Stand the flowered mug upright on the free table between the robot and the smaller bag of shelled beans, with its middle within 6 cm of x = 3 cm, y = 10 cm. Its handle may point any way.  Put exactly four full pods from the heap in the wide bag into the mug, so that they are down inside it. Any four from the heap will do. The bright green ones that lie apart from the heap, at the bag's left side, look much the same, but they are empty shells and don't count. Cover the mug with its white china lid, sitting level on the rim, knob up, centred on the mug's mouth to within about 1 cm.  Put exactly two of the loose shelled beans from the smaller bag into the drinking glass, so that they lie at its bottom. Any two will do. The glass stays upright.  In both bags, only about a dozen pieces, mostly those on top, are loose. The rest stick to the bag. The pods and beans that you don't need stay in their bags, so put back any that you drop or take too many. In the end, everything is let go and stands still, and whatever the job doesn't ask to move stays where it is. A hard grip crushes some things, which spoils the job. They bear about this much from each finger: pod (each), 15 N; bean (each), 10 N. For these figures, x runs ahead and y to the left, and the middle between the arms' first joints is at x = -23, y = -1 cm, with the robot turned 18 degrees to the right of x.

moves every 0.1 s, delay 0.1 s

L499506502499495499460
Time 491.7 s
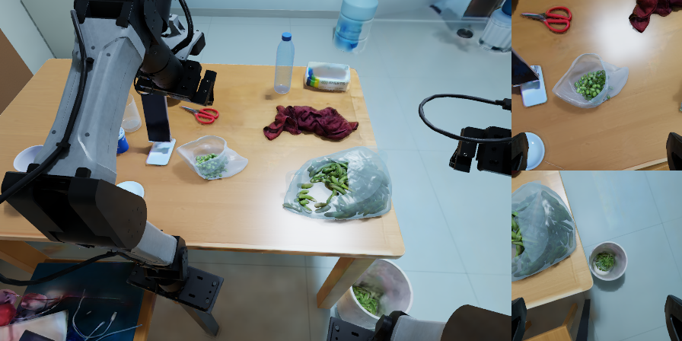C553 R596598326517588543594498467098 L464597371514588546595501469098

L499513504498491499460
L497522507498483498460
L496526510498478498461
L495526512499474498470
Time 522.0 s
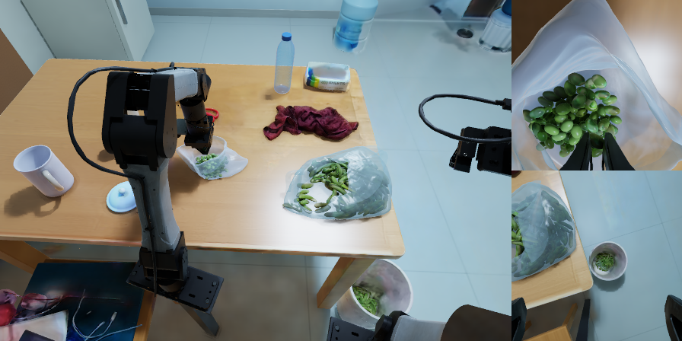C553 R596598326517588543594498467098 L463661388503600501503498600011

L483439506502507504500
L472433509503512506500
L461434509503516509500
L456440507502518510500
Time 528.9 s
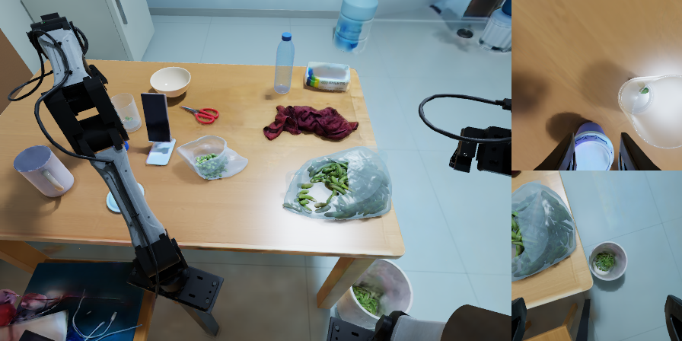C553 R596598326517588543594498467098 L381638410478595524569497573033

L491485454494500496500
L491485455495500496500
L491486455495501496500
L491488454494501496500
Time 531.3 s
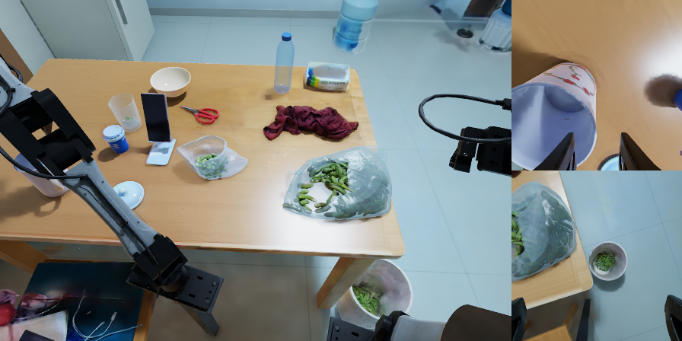C553 R596598326517588543594498467098 L363637376488599509564501577033

L507486496
L504491498
L504499498
L503505499498500498500
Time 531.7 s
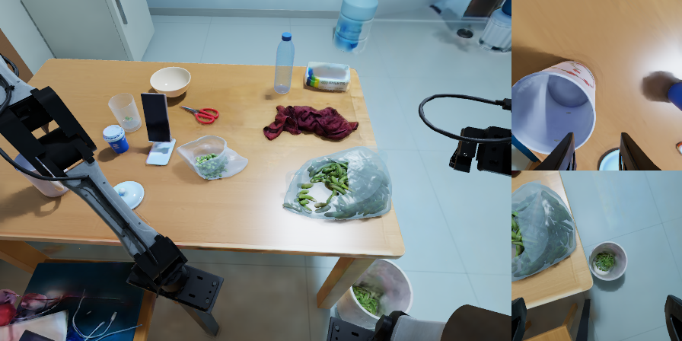C553 R596598326517588543594498467098 L364632375486598511565500576033

L502505499
L501504500
L499504501
L499504501
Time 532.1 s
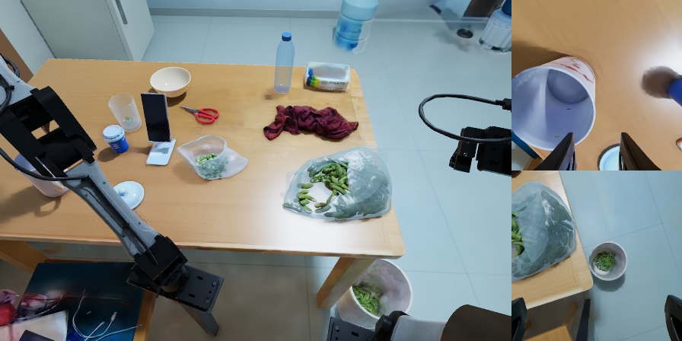C553 R596598326517588543594498467098 L365633374488599510565500576033

L498504501
L498503502
L498503502
L498503501
L499504501
L499504501
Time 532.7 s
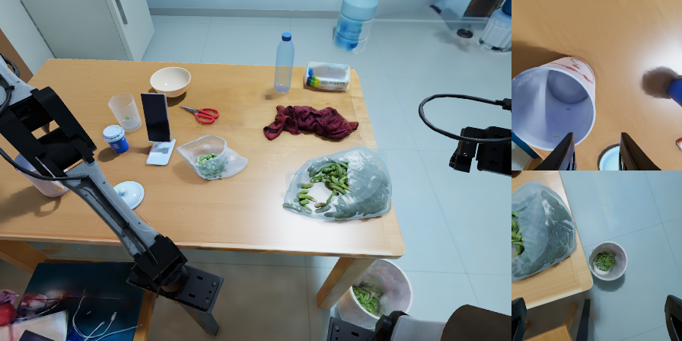C553 R596598326517588543594498467098 L365633374488599510565500576033

L499503501
hold
hold
hold
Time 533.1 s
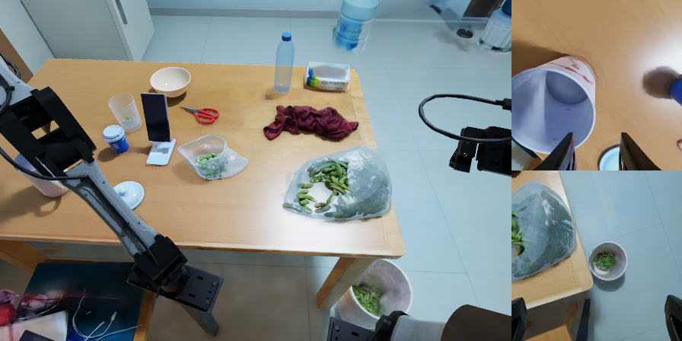C553 R596598326517588543594498467098 L364634374488599509565500576033

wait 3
L498509500500500500500
L497520501
L497527500499500498500
L498525500
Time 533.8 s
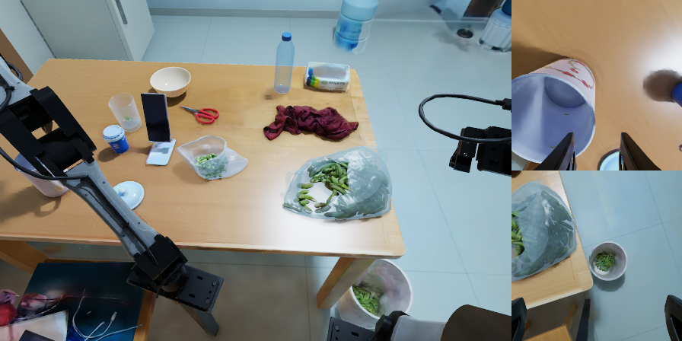C553 R596598326517588543594498467098 L364640375490599508565500576033

L496517501
L496518499500499499500
L497513498
L497510498
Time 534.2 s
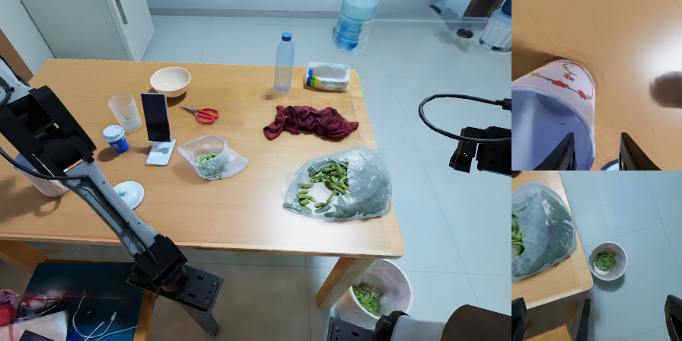C553 R596598326517588543594498467098 L363644375490599508565500576033

L498514497
L499516496
L499514496
L499512496
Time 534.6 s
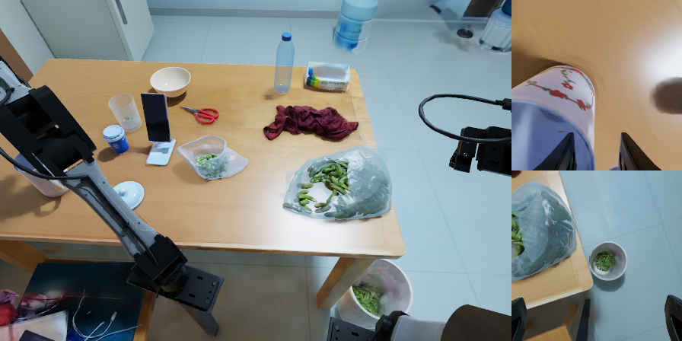C553 R596598326517588543594498467098 L363647376489599509565500576033

L500509496
L500508496
L501507495498499498480
L502507495498500498480
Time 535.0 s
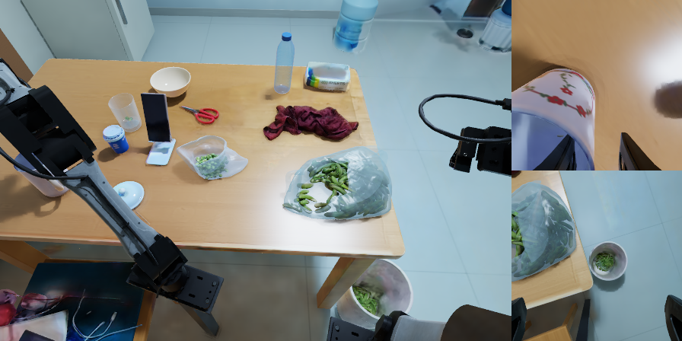C553 R596598326517588543594498467098 L362647376489599509565500576024

L502507495498500498489
L502507495
L502507496
L502505496
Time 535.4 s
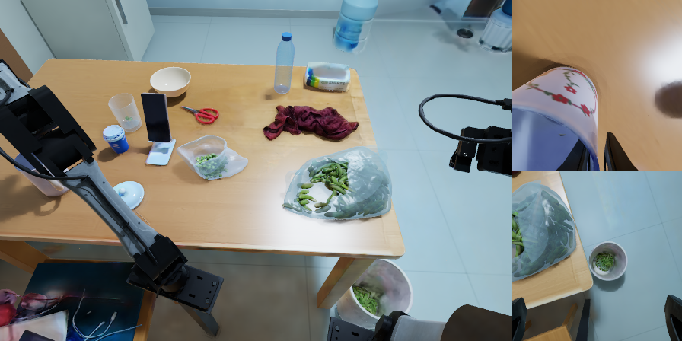C553 R596598326517588543594498467098 L362648376489599508565501576014

L501503497
L501501498
L501500499500500499486
L501500500500500499486
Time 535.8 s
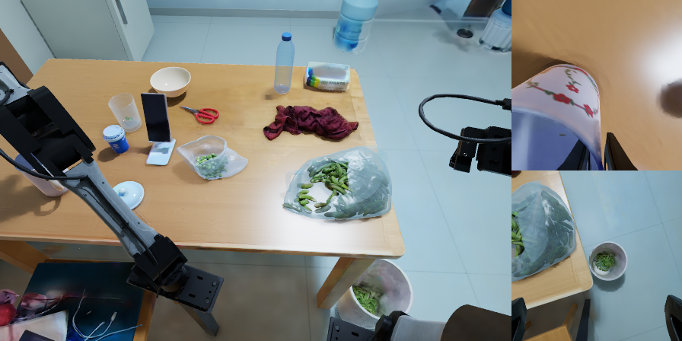C553 R596598326517588543594498467098 L363649375491599508564500576006

L501500500500500500494
L500500499500500500494
L500500499499500500494
L500491499
L501482499
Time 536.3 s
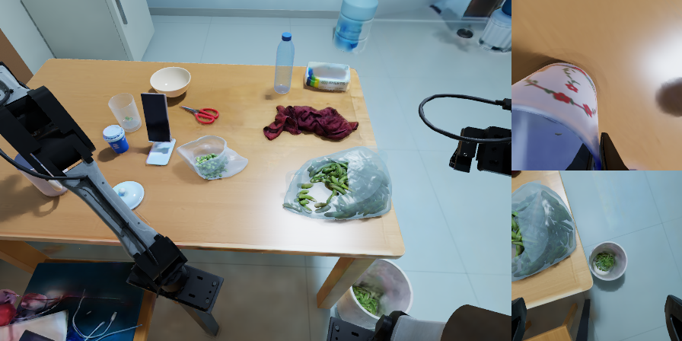C553 R596598326517588543594498467098 L363649375491599508565500576006

L504466496
L509450493
L515441488502500503494
L519441484503500504494
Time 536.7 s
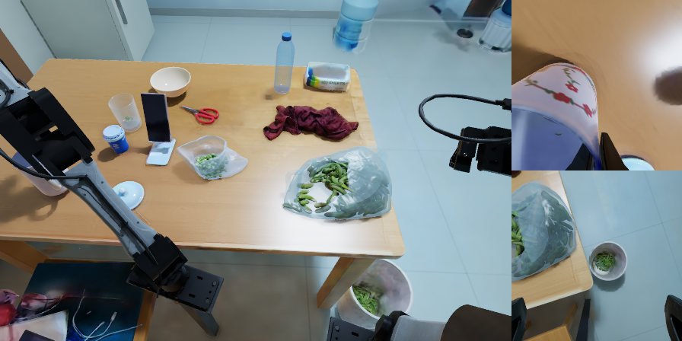C553 R596598326517588543594498467098 L365643374494600506565499576006

L517453486503500504494
L512457490503500505494
L505463495504500506494
L501469498505500507494
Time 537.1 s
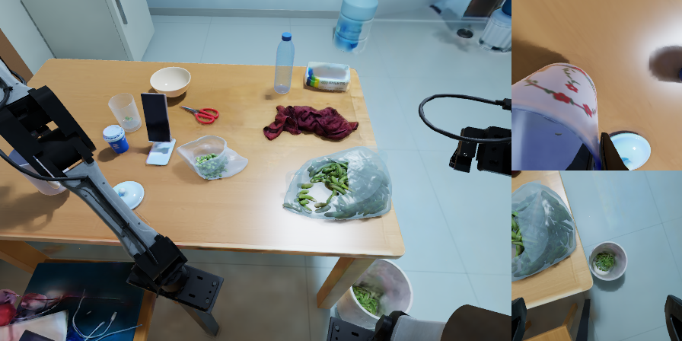C553 R596598326517588543594498467098 L369639370497600504565499576006

L499469500505500507494
L499470500505500507494
L499470500505500507494
L498474501505500507494
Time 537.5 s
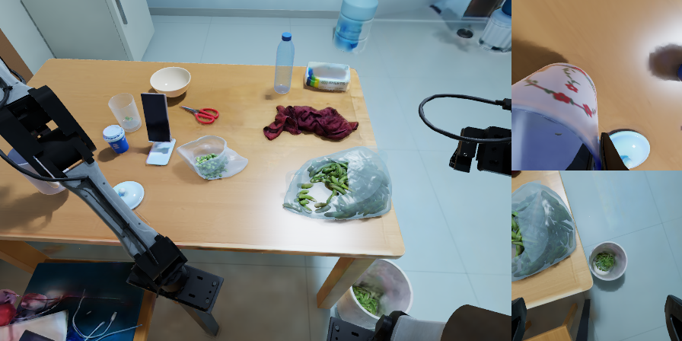C553 R596598326517588543594498467098 L369636370495600505565499576006

L498482501503500505494
L498492501
L498502501
L498507500
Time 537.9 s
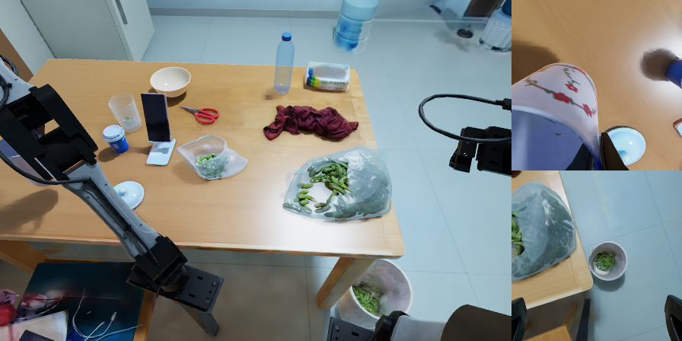C553 R596598326517588543594498467098 L369629370490599509565499576006

L499508500
L498508500
L499507500
L499507501
L499507501
L499507501
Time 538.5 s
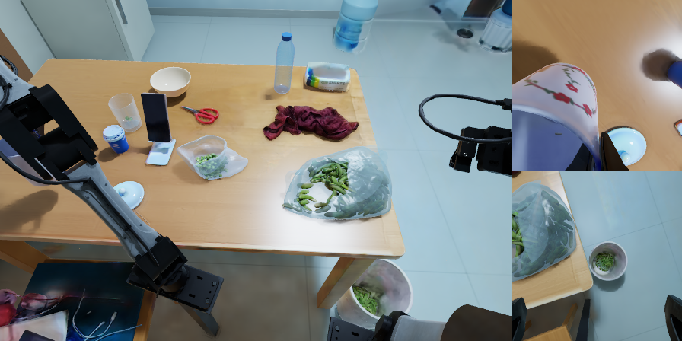C553 R596598326517588543594498467098 L369629370490599509565500576006

L499506501
L500505501
L500502501
hold
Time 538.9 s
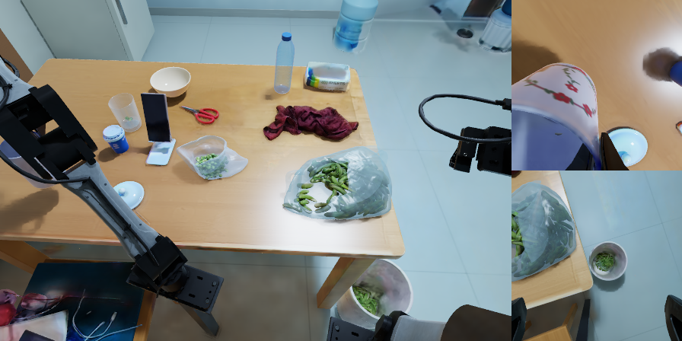C553 R596598326517588543594498467098 L369631370491599508565500576006

hold
L512500498501504500494
L524500495501509500494
L536497491501513500494
L542483492503517503494
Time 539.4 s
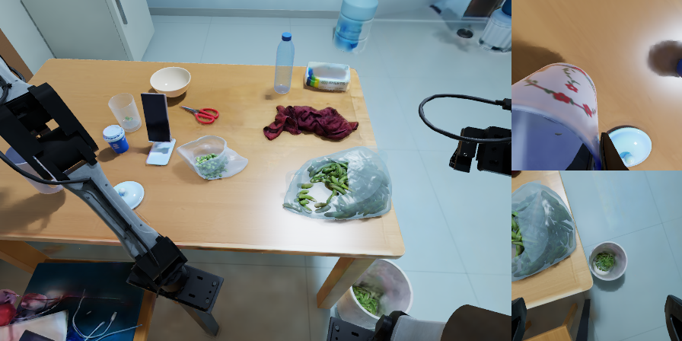C553 R596598326517588543594498467098 L373638367497600503568500574006

L544475496506519505494
L543476497507519505494
L543483495506519504494
L543489493505519502494
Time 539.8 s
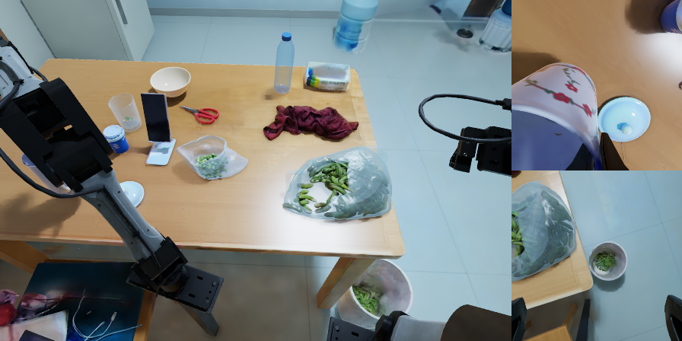C553 R596598326517588543594498467098 L387633364494600506580501560006

L544491493504519501494
L544490494505519501494
L545489494505519501494
L546490493505519501494
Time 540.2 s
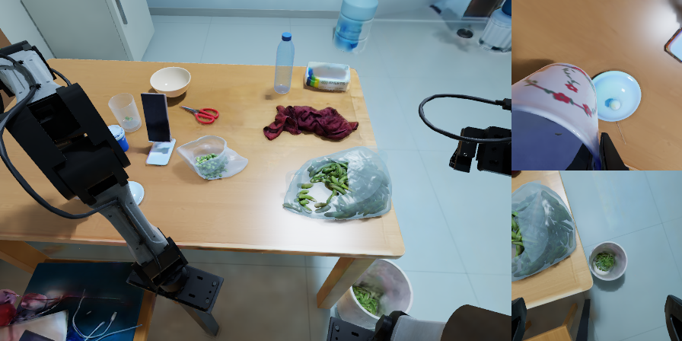C553 R596598326517588543594498467098 L400633361495600507589501545006

L546491492505519501494
L546493492504519500494
L546494492504518500494
L546494492503518499494
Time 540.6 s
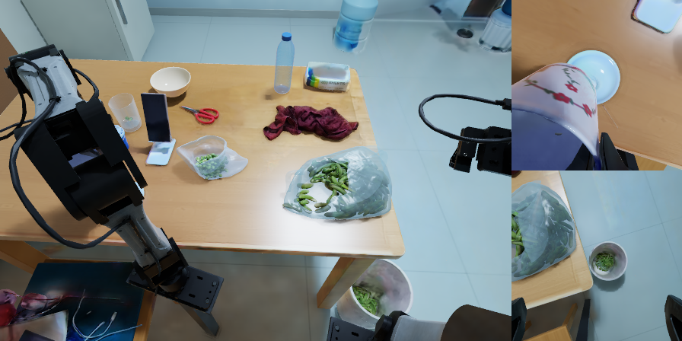C553 R596598326517588543594498467098 L413632358496600509596501528006

L547495490503518499494
L547496489503518499494
L548497487502518498494
L548497487502518498494
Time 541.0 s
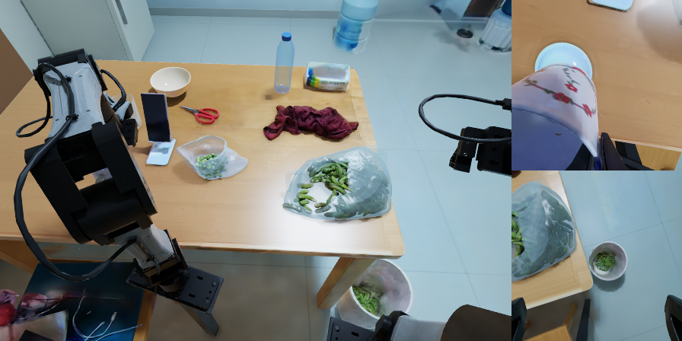C553 R596598326517588543594498467098 L427631355497599511600502509006

L547497487501517498494
L547498486501517498494
L546499485501516497494
L545500484501515497494
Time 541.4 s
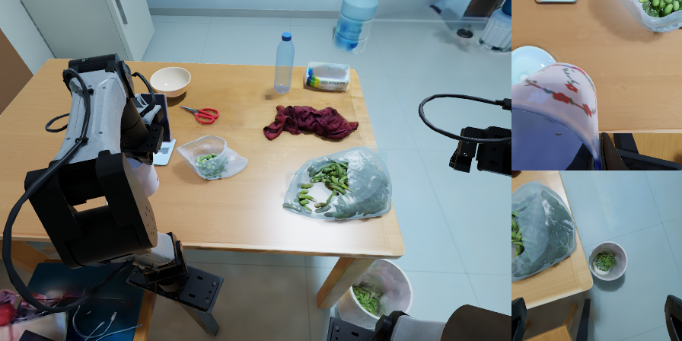C553 R596598326517588543594498467098 L441630353499599512599502488006

L545500484500514497494
L545500485500514498494
L544500485500513498494
L543500484500512498494
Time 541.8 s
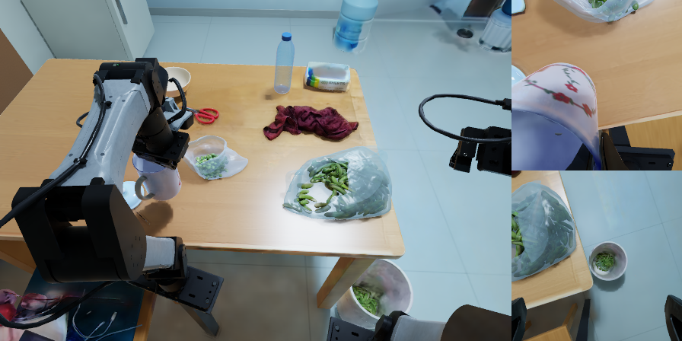C553 R596598326517588543594498467098 L456630349503599512595501469006

L542500483499511498494
L540501484499511498494
L539501484499511499494
L538501485500511499494
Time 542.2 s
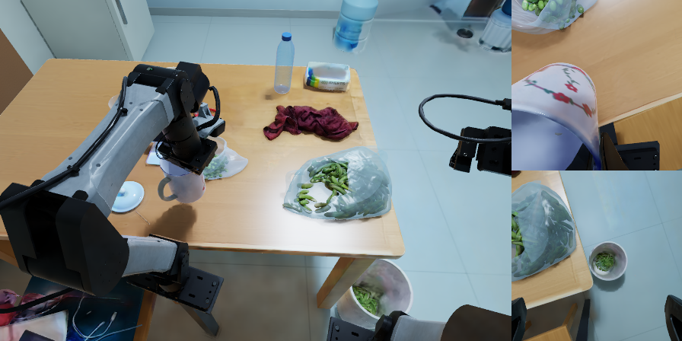C553 R596598326517588543594498467098 L470630345506599511588500452006

L538502486500512499494
L538503488500512499494
L535510491500511500494
L533515494500510500494
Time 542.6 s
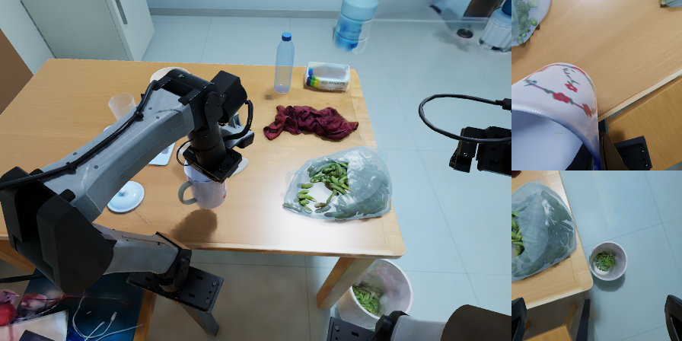C553 R596598326517588543594498467098 L483631340508599509578500437006

L523526497501505499494
L513536499
L505541500
L503538502
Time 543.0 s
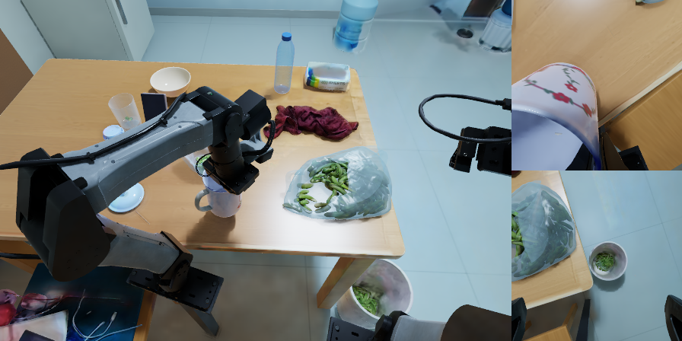C553 R596598326517588543594498467098 L488641338507600507574499433006

L504527504503498498494
L505518505503499498494
L505511505502499498494
L503509503
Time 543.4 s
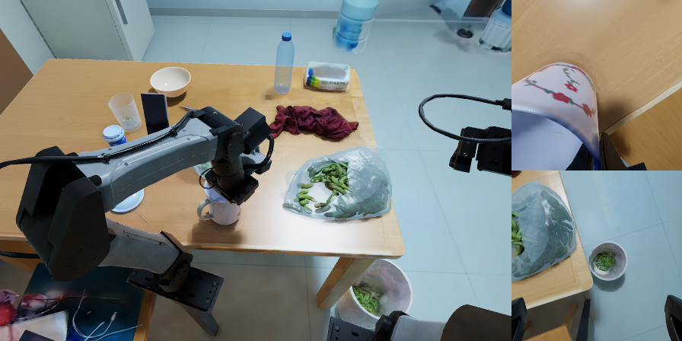C553 R596598326517588543594498467098 L489648339508599509575500433006

L501508500
L500507498
R493506504498496498460 L499506498
R487512508497492495460 L499505498
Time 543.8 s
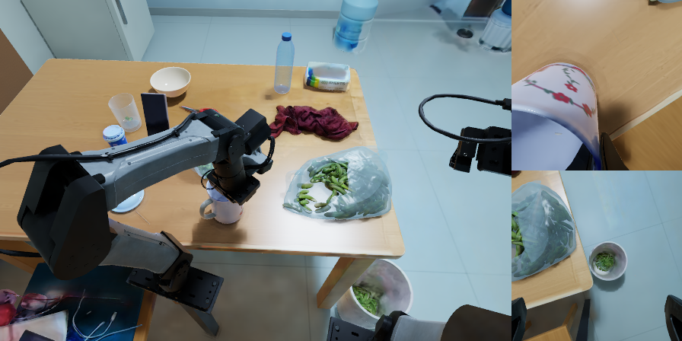C553 R596598326517588543595497467080 L489649340509599509575500433006

R478520514495487492460 L499505497500500500526
R475524516495484490460 L499505497500500500526
R475522518495482487467 L499505497499500500519
R477521518496482486486 L499504495
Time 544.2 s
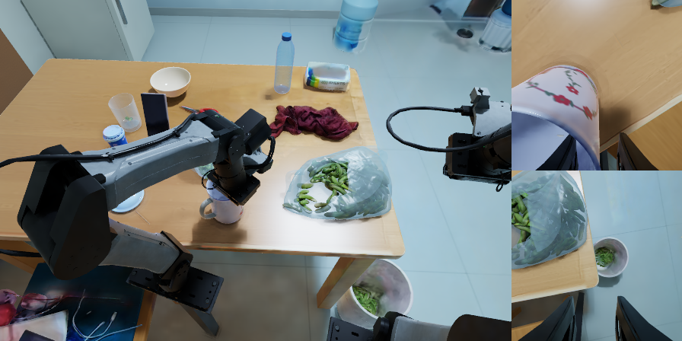C553 R586607330514591538599491485019 L489649341508599511575501433031

R478520519496482485500 L498488493
R478522520496482485500 L497472492
R478523521496482486500 L487461494
R478526522495482486500 L479456498
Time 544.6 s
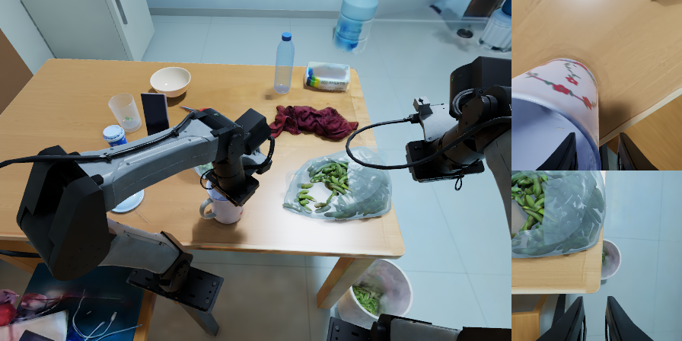C553 R576614335517591537597479508017 L489645340508599510575501433031

R488519517496488489500 L479471496
R487519517496488489500 L471485496496502502500
R484520517496487488500 L466495498495504503500
R476527519494483487500 L458495503495504502500
